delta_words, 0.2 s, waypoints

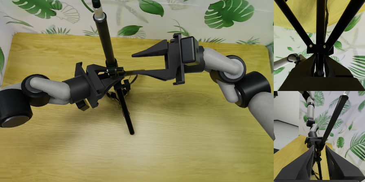R -1 376 178, -100 3 -6, -7 -28 96, 33. L -61 476 193, 77 41 49, -54 1 84, 22. Camera 696, -1 95 30, 100 1 0

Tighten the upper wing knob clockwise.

R down 7 away 1 tipaway 1 tipleft 1 open 1 L right 0 close 22
